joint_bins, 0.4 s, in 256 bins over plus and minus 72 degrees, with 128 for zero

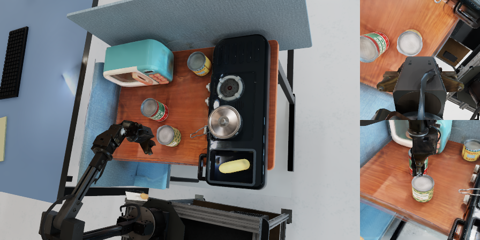R joints -4 -4 31 3 63 53, 245 -9 137, 0 1 -100, -86 -52 -1, 18. Camera 160 -499 892, 17 46 -87, 11 -89 -45

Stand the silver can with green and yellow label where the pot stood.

done
